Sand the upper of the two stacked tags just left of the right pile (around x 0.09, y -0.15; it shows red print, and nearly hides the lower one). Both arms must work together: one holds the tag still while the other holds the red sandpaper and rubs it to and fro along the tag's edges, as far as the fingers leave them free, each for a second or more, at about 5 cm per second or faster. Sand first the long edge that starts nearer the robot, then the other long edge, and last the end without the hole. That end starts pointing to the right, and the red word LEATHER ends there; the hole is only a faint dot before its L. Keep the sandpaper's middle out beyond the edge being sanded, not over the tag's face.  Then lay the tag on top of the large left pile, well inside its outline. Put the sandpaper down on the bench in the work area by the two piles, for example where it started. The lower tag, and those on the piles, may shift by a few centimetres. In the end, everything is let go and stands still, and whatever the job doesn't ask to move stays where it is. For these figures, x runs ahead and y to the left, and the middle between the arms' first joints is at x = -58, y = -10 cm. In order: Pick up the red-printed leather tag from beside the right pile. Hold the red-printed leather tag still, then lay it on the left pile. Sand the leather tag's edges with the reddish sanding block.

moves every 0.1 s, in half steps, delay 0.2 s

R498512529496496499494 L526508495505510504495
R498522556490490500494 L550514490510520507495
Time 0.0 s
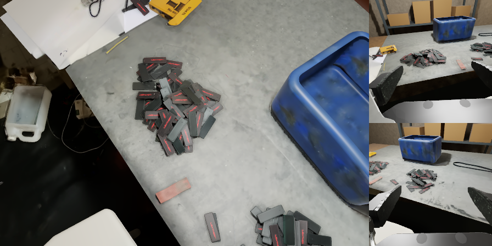C569 R522634160556526579582500442101e411646051 L416634285588526540542499409101e292646193

R495522564492488501495e575480474 L554516491511520508500e477468580
R496522562492490501493e582470471 L554516491512520507493e476460585
R494532565489488502494 L558524486513524510494
R494526558490488500495 L550522490508520509495
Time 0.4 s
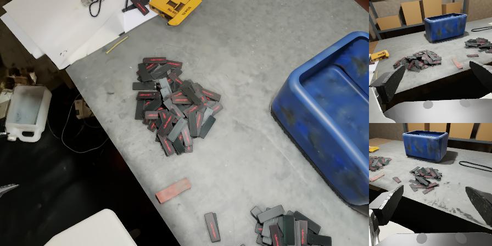C569 R522638171551530580585496448094e423644048 L427636283591528530529509405095e290643205

R498526559490490500492e587472490 L552518491510522507493
R499530564490488500494e602462491 L557518490514524508494e509464592
R496528555490488500495 L549518494511520508500e509464582
R498528553490490500493 L549518492511520508493
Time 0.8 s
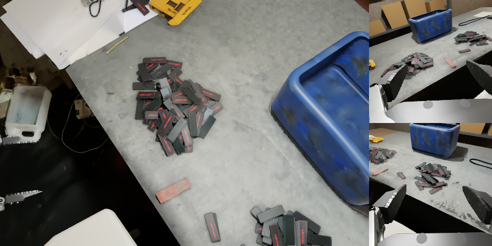C569 R521643182545535582588493454087e437640047 L436640280593531519514516402088e290638219

R499528562487488500494e598462513 L556520489513524510494
R499522552490490500495e592450507 L545516494511520508500
R503524550488490499493 L546516495511520508494
R497534560487488500493 L556518492513524510495
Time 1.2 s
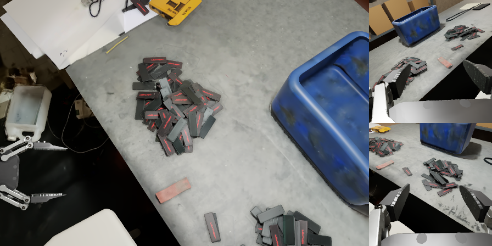C569 R521648195538542582592490462079e456634050 L447643278593536506497526404080e295631237

R502522547491490498495e567474528 L544512495511520506500
R501522548493490500492e567472530 L545514496512520507493
R504530555488488499494 L553520492514526511494
R502524544490492500495 L542510497511518506495
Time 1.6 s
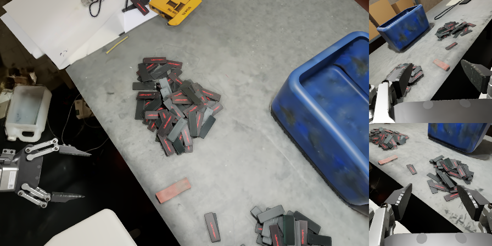C569 R520653204533547582594488469072e468631054 L455646276591540497482533407075e302628247

R502520547490492500493e546496545 L544508498511518506493
R500528557487488500494e557492558 L553518490513526510494
R504520541491490498495 L541506498509518504500
R506520542493490500493 L543508500511518506493
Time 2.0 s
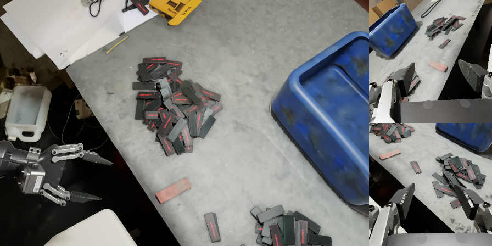C569 R519660215526555580597486479063e478631065 L465651274586548484462540416065e314629256

R503530552487488500494 L550518493516526509494
R502534564486486502490e553488572 L562516491517532510491
R504532565487486500492e557468570 L561516496517530510494
R507534558484486498489 L560514497517530510490
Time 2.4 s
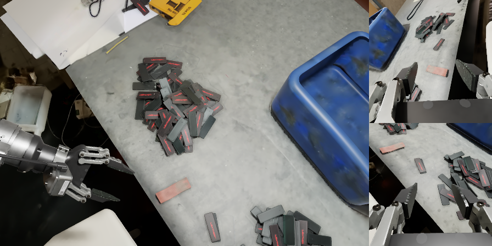C569 R518665225518560578598485488055e486630076 L474654272579555474446545429058e330630262

R504534558484486498493 L558516493516530512493
R506532555486486499490 L557514498516530512490
R508532553486486499493 L555514496517530510493
R509532552486486499494e535464576 L551516498517530510495
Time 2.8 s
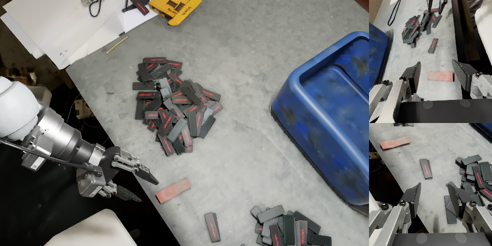C569 R518672237510568573599484501044e496625091 L485658270567565465428547449048e351629267

R510530547486486499500 L548516496516530512500
R510520527488492499500 L532508501510516507500e554456515
R509516524491494498500 L527504500509514504500e544452515
R505518526490492500500e518464546 L519514504513518510500
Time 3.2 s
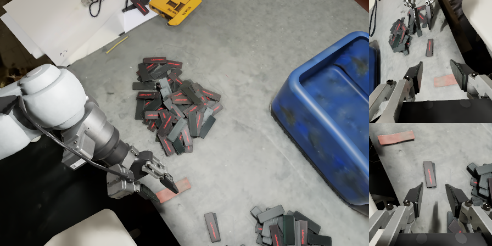C569 R518677245504574567598485511039e501620103 L493661268557572460418546467043e367624269

R504516528492492501500e518460549 L527512498511518508500
R509510514494496498500 L520504500506510505500
R507510510496496499500 L512506504505508504500e525464506
R500510513496494499500 L512506501505510504500e524460508
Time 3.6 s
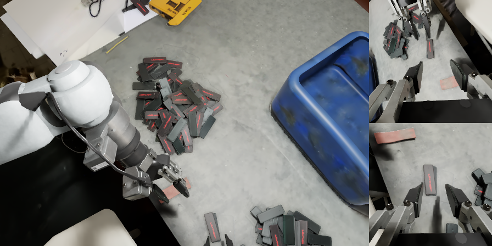C569 R519680250501578563598485517039e503614112 L498663268548578459412544481043e377616270

R504508515496496499500e510468530 L512506504508510506500
R505508514496496499500e511464528 L513506502506508505500
R509508512494496498500 L513504500506508502500
R504508511496496499500 L512504501505510504500e524466501
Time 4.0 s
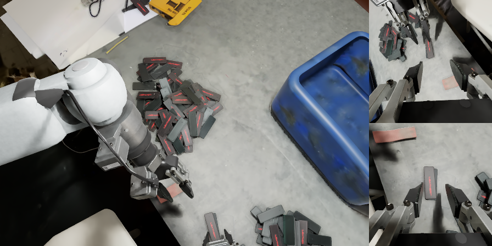C569 R519682252498580561597486521039e504611117 L500663268543580459410543488043e383610271

R503506510 L510502500505508504500e520462503
R505504504e503480512 L505502506
Re504480508 L499502504
R506500499
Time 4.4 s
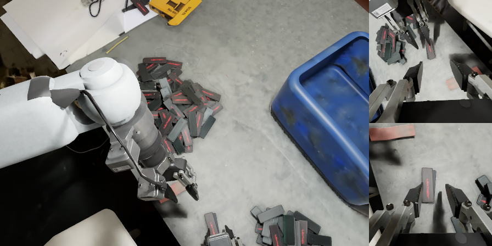C569 R518684254497580559596487523039e505608120 L502664268540582460409541494043e387606270

hold
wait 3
R496502495497498500500
R493506492497496500500
R495504494
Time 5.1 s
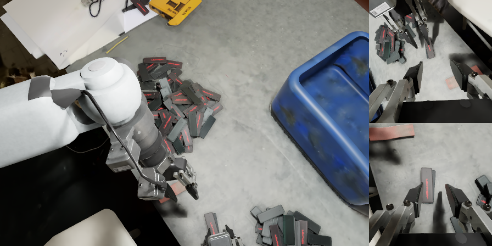C569 R519684254497581559596487523039e506606120 L502664268540582460409541494043e387606270

R496506492500496500500
R494508491500494500500e505476496
R497508490e506472499
R502510491
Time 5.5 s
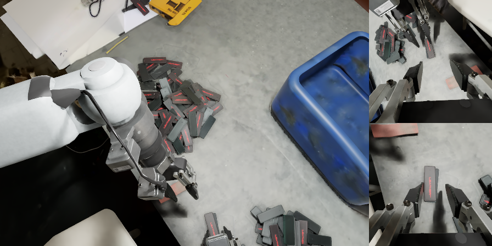C569 R518685253495581558596487526039e506606120 L502664268540582460409541494043e387606270

R500512493501498498500
R498510493
R499510494e503486502
R498508499e502482507
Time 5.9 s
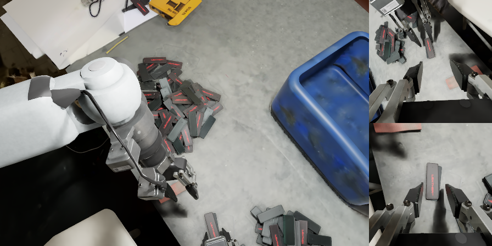C569 R517686252495581559595486528039e506603120 L502664268540582460409541494043e387606270

R501508498
R500508500
R500508500
R500510500
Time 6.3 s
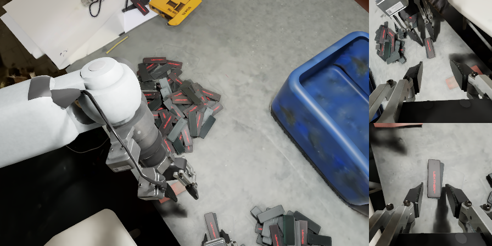C569 R517688252495581559595486528039e507601121 L502664268540582460409541494043e387606270

R498514499
R498516496e501488508
R500500500
R500500500500500500500
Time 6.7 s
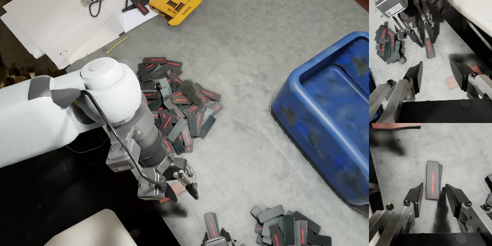C569 R518688252495580560595486527039e507601121 L502664268540582460409541494043e387606270

hold
hold
hold
hold
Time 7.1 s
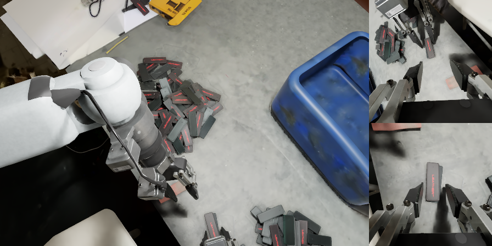C569 R517688253494580560595486527038e507599122 L502664268540582460409541494043e387606270

R501504498
R500506497
R498506499500500500462
R500506497500500500462
R501506498500500500473
R501504498500500500481
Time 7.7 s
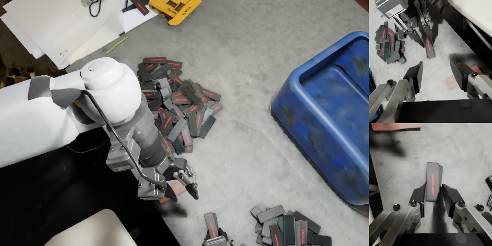C569 R517688253494580560595486527024e507600122 L502664268540582460409541494043e387606270

R501504498498500499481
R501504498498500499481
R501494498
R501486498
R493460500504506488490
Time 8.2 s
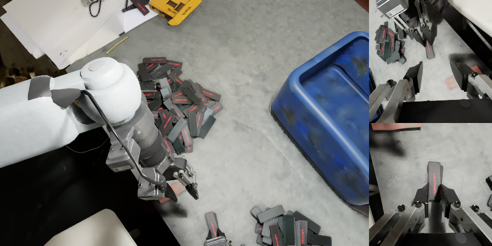C569 R517688253494580560595486527020e507600121 L502664268540582460409541494043e387606270

R485436504510510477490
R453432510512508474490e505474466
R440440513512506474490e504478481
R437458510510506473490
